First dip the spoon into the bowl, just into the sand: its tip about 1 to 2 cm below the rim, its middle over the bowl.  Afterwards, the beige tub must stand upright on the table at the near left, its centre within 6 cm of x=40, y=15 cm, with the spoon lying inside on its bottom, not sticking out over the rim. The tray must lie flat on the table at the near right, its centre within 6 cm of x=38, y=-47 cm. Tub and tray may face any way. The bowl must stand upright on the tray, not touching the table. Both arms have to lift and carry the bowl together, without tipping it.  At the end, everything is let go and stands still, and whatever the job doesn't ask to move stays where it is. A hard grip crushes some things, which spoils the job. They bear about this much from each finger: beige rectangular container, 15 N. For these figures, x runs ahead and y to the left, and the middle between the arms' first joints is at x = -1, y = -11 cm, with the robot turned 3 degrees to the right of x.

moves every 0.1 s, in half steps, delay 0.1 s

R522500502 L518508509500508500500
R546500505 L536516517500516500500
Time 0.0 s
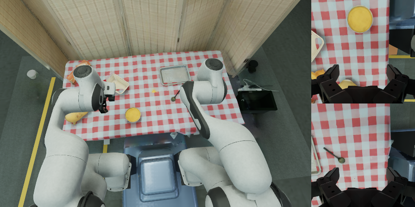C569 R557711340497600501504501400085e565627222 L431710330499600500505500400085e439627213

R559500507 L560528529500528500495
R568500508 L579540536498536499495
R557500506 L575542534497534498500
R539502505 L577544535497536498500
R523504505 L579544539497540498500
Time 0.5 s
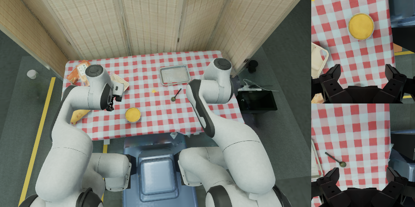C569 R565711341496600501502501400085e565627222 L443716336497600501485500401080e437625219

R516504505 L573538537498538496500
R514504504 L578538541498540496493
R514502504 L582540543496542495493
R514502504 L572536536496538495495
R512502503 L575538538495540497500
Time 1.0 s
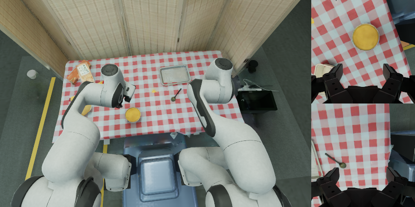C569 R566711341497600501503501400085e565627222 L456722342498600501461500408073e437622229

R510502503 L580540542497542498500
R506502501 L569534537497536498500
L575538538497540498494
L578540541495544497494
L565534535497536498500
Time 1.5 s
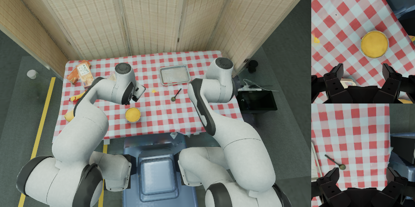C569 R567711341498600500504500400085e565626223 L468727347498600501440500420066e438620240

L572538536495540497500
L577540539497544498500
L562534533497536498500
L569538537497538498494
L574540540497544498494
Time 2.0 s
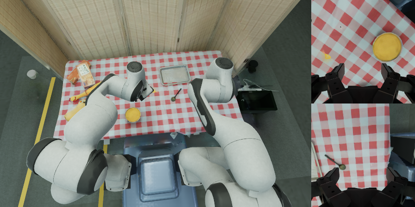C569 R567711341498600500504500400085e565626223 L479732352499600501425500434065e441619250

L561534535497536498500
L567538536497540498500
L572542539498544499500
L559536534498536499500
L566538538497540501494
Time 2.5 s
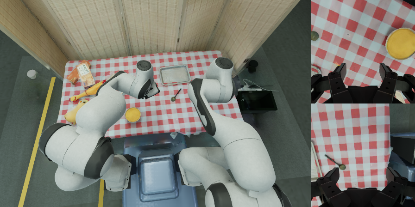C569 R567711341498600500504501400085e565626223 L491737358500600501410500456060e445621261

L571542541499546502494
L557536537499538502500
L565540539499540502500
L568544542499544502500
L557536537499538502500
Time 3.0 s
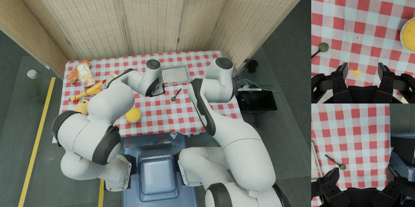C569 R567711342498600501504501400085e565626223 L502742363501600500402501479054e450624271

L564540541499540502494
L571544545501544503494
L561538539501538503500
L568542542501540503500
L574546545499544502500
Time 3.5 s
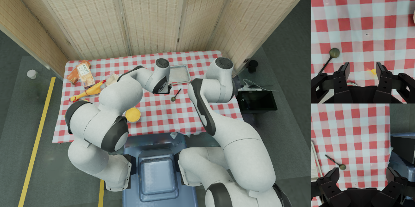C569 R567711342498600501504501400085e565626223 L513747368500600500400500502048e455628281

L564540541499538502500
L570544543499540502493
L575548546499542502493
L567542540499538502500
L573546542499540502500
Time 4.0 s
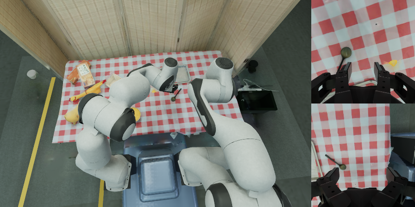C569 R567711342498600501504501400085e565626223 L525753374501600501403501525041e460635291

L576548544498542503500
L571544541498540503500
L568542539498536503494
L558538535498530503494
L549534532498526503500
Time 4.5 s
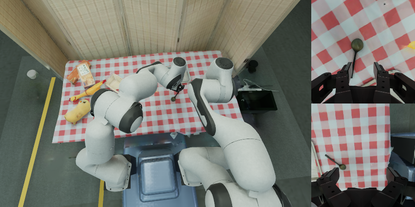C569 R567711341498600501504501400085e565626223 L536758379502600501410501543035e465642298

L542530528498522503500
L533526522497520505500
L528522519497516505500
L523520516498514503500
L521518515500514504500
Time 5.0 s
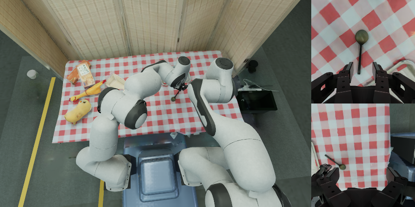C569 R567711341498600501504501400085e565626222 L543762383502600500415501552035e468648303

L519518514500512504500
L519518511500512504500
L517518510498512503500
L512516507497510505500
L506514506497506505500
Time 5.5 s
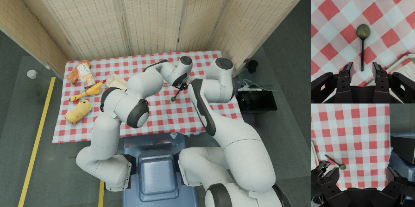C569 R567711341498600501504501400085e565626222 L545763384502600500417501556035e470651304

L504512505500506504500
L502510504500504504500
L502510501500504504500
L502510501
L502508501
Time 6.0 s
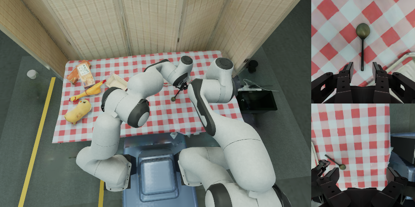C569 R567711341498600501504501400085e565626222 L545763384501600500418500557035e470652305

L502506501
hold
hold
hold
hold
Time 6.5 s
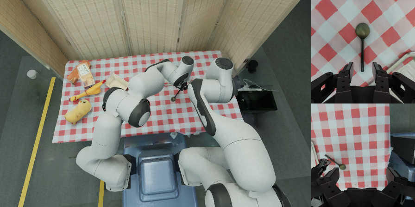C569 R567711341498600501504501400085e565626222 L546764385500600500418500557035e471654306

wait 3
L499526497
L500548496
L500550496
L501558498
L503556502
L504550505
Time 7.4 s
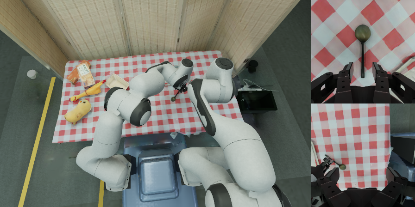C569 R567711341498600501504501400085e565626222 L545772383499600498419500558035e472656307

L503544507
L502536508
L504526509
L503522511
L502520513505498499500
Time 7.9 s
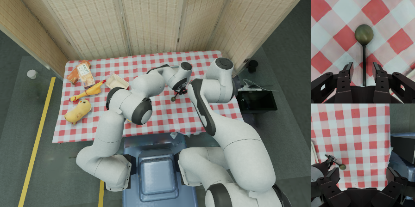C569 R567711341498600501504501400085e565626222 L546778383499600498419501559035e472659309

L502522513505498499500
L502522513505496499500
L502524513504496498500
L503518514505496499500
L504512512505496499500
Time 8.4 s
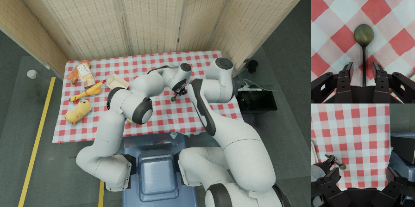C569 R567711341498600501504501400085e565626222 L545781383499600497419501559035e473661310

L504508512505496499500
L504506512505496499500
L503504511505496499500
L503504511505496499500
L502504508
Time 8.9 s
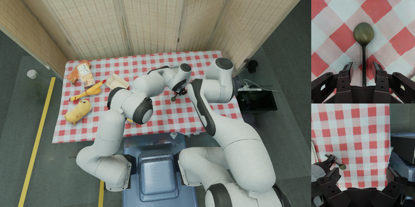C569 R567711341498600501504501400085e565626222 L546782383499600498419500559035e473661310

L501504505
hold
hold
hold
hold
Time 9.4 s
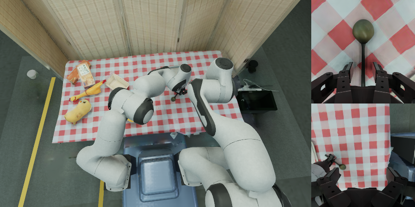C569 R567711341498600501504501400085e565626222 L546782384500600500418500558035e474662310

hold
L498500499500500500464
L498500499500500500464
L498500499500500500468
L498500499500500500477
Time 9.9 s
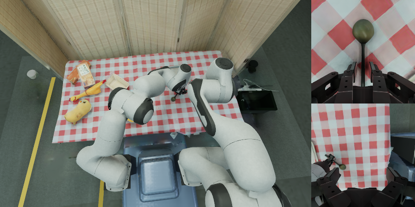C569 R567711341498600501504501400085e565626222 L546782384500600500418500558011e474661310

L498500499500500500485
L498500499500500500494
L498500499500500500494
L498500499500500500494
L498500499
L498500499
L498500499
L499500497
L499474497
L498450499
L499408497
L498372496
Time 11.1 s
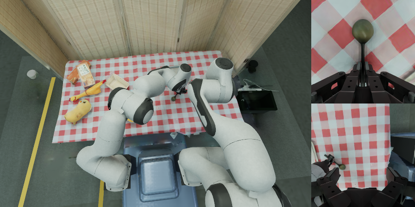C569 R567711341498600501504501400085e565626222 L546779385500600501418499558006e473659308

L472370476501488503494
L448380459503476507494
L424418440506462509494
L405450429509456512494
L397472426512452514494
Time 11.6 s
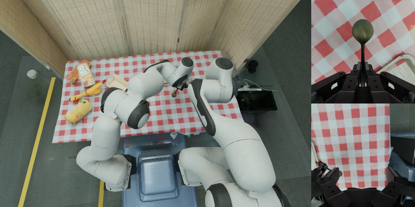C569 R567711341498600501504501400085e565626222 L541761383497600506410494544006e469648301

L397480431517450515494
L405482433518450513494
L410478436518450513494
L414476438519452511494
L416474442521452512494
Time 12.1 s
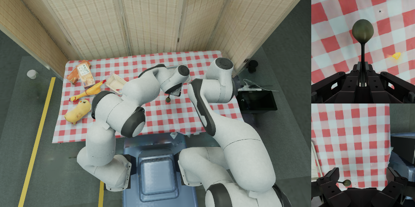C569 R567711341498600501504501400085e565626222 L523759374483598514402482509006e466637290

L419474444521450512494
L421476445519450511494
L423476446519450511494
L420478447518450513494
L418476446518450516494
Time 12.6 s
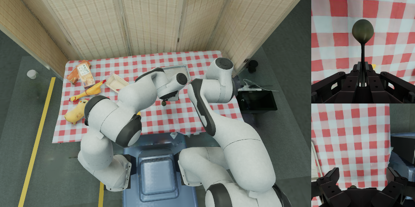C569 R567711341498600501504501400085e565626222 L511758367472594519406477475006e463632283

L420476447518450516494
L423476446518450516494
L423476449517448515494
L423474449517448515494
L422474451518450516494
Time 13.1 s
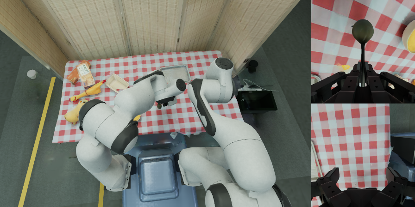C569 R567711341498600501504501400085e565626222 L500756361459589518420474446006e461629278

L422476451518450516494
L423476449518450516494
L423476449518450516494
L423476449519450514494
L423476449519450514494
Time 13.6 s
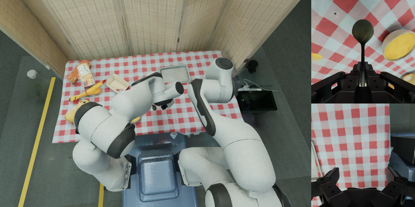C569 R567711341498600501504501400085e565626222 L487754354447584513444477421006e459627275

L422474448517450515494
L420474447517450515494
L420474447517450515494
L420476442518450513494
L420476440518450513494
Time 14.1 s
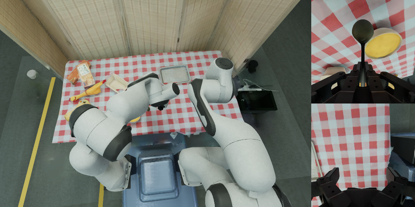C569 R567711341498600501504501400085e565626222 L474752347437578505474485405006e456625272

L419476437516448512494
L421476438514452511494
L438480448509462508494
L447482452506466506494
L456482452504470505494
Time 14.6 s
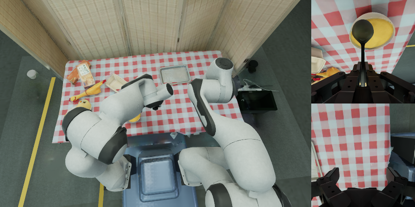C569 R567711341498600501504501400085e565626222 L461750341431573496500495400006e453624270

L461484456503472502494
L466486456502476501494
L473486460500480500494
L476486462499484502494
L480486464499484502494
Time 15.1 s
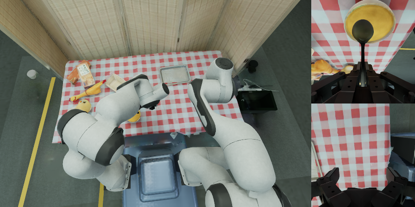C569 R567711341498600501504501400085e565626222 L455749338430571492512500401006e451623269

L481488465497484501494
L479488466497484501494
L479488466498484499494
L484488469498488499494
L490488470497490498494
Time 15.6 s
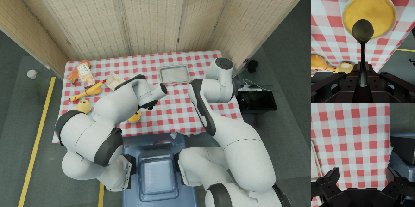C569 R567711341498600501504501400085e565626222 L453748336430571489517502402006e450623268

L495488474494492499494
L497490475494494499494
L497490475494494499494
L497490475494494499494
L498492480494496499494
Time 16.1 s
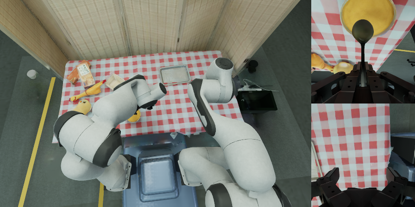C569 R567711341498600501504501400085e565626222 L452748334430570487520502402006e449622267

L498494487
L500496493
hold
hold
hold
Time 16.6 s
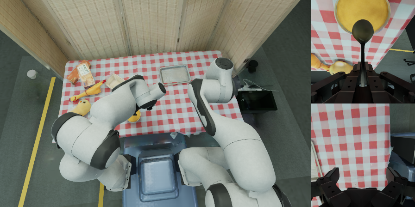C569 R567711341498600501504501400085e565626222 L452747333431571485521500402006e448622266

hold
hold
L501518503
L501532503
L500544504
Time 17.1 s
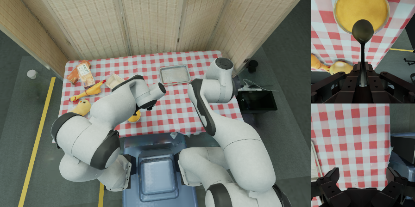C569 R567711341498600501504501400085e565626222 L451747332431571485520499402006e449622266

L500550507
L501546510
L503542511
L504538512
L504536512507500500494
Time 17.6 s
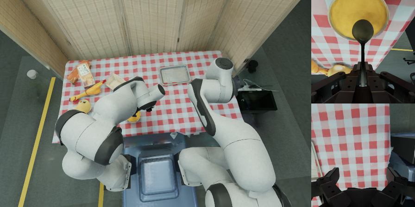C569 R567711341498600501504501400085e565626222 L451753332431571484520497402006e450623269

L503534514507498500494
L502534513506498501494
L502532513506498501494
L502528513508500502494
L503522514508500502494
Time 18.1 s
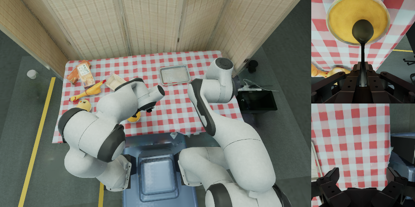C569 R567711341498600501504501400085e565626222 L451756332431571483520497402006e452624271

L503518514508500502494
L503516514508500502494
L502516515508500502494
L501514514506500501494
L498510511
